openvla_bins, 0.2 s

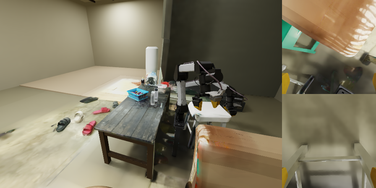R 904 190 1196, 25 89 37, -16 42 -89, 94. L 390 78 686, 13 99 3, -97 14 -19, 93. Camera 1025, 0 -92 -39

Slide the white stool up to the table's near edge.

114 127 130 130 127 137 255 84 127 126 127 172 146 255
